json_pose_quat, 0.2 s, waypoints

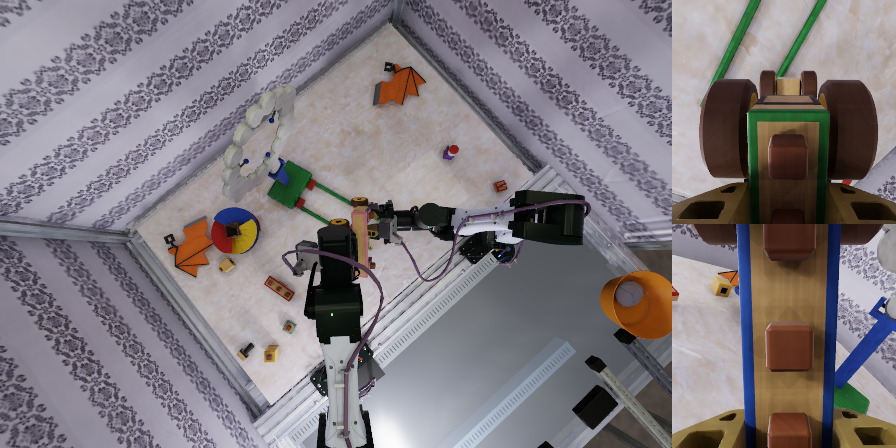R 292 -7 146, 62 78 -9, 72 -53 46, 31. L 274 68 262, 28 -37 -88, 72 -53 45, 31. Camera 259 98 950, 9 -6 -99, -65 -76 -1
{"right": {"position": [0.292, -0.007, 0.146], "rotation": [0.139, -0.570, -0.466, -0.662], "gripper": 0.031}, "left": {"position": [0.274, 0.068, 0.262], "rotation": [0.237, 0.873, 0.424, 0.048], "gripper": 0.031}}

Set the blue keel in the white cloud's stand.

{"right": {"position": [0.287, -0.001, 0.175], "rotation": [0.155, -0.531, -0.460, -0.694], "gripper": 0.000}, "left": {"position": [0.261, 0.052, 0.237], "rotation": [0.208, 0.881, 0.424, 0.025], "gripper": 0.000}}
